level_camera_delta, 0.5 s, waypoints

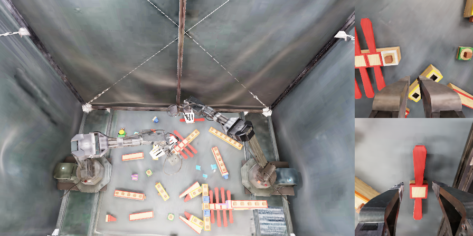R 95 1197 568, 1 100 -1, -4 1 100, 40. L -46 1128 327, 3 100 -4, -78 0 -62, 11. Camera 1235, 2 90 43, 100 -2 0

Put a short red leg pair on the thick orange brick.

R498520503502501501501 L500500500500500500501
